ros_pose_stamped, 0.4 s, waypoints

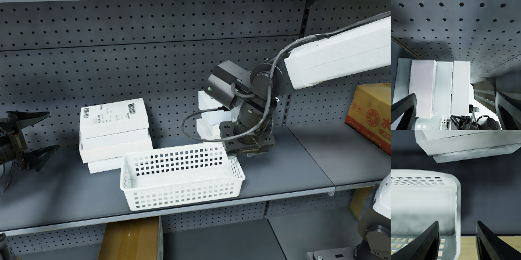R 245 -119 98, 41 2 -91, 6 -100 1, 43. L 353 322 117, 67 -74 -5, 6 -1 100, 90. Camera -251 40 503, 83 -10 -56, -12 -99 0
right_pose: {position: {x: 0.2452, y: -0.1187, z: 0.0983}, orientation: {x: -0.977, y: -0.031, z: -0.211, w: 0.002}}
right_gripper: {position: 0.0431}
left_pose: {position: {x: 0.3530, y: 0.3219, z: 0.1167}, orientation: {x: 0.670, y: 0.275, z: 0.238, w: 0.647}}
left_gripper: {position: 0.0897}

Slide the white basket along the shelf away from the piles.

right_pose: {position: {x: 0.2443, y: -0.1189, z: 0.0729}, orientation: {x: -0.978, y: -0.030, z: -0.209, w: 0.001}}
right_gripper: {position: 0.0351}
left_pose: {position: {x: 0.3527, y: 0.3217, z: 0.1167}, orientation: {x: 0.671, y: 0.274, z: 0.237, w: 0.647}}
left_gripper: {position: 0.0889}
